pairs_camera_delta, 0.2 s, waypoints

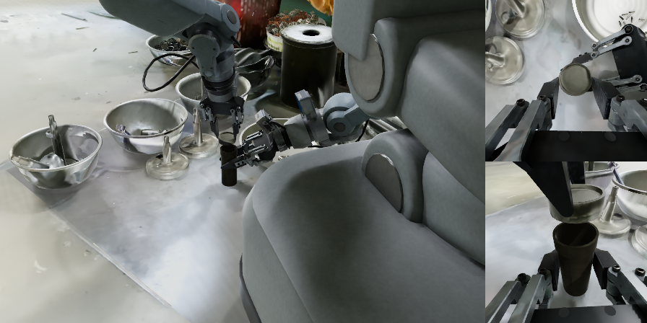R -41 1 1241, -92 37 11, -11 -54 83, 36. L -36 -59 1200, 7 64 77, 98 10 -17, 38. Camera 730, 0 -84 -54

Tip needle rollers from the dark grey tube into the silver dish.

R: position x=+0 y=+0 z=+0 rotation rx=+0.1 ry=-0.1 rz=-0.1 grip=-12 | L: position x=+2 y=+5 z=+4 rotation rx=+0.0 ry=-0.1 rz=+0.1 grip=-6
